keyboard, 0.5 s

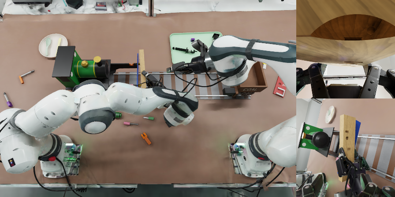R 107 747 418, -79 60 10, 61 75 27, 71. L -34 863 467, -69 -10 72, 2 -99 -11, 66. Camera 1039, -1 94 35, 100 1 0

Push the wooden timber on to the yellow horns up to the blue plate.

R> x1 L> a1 r1 s1 k4 e1 l1 x42
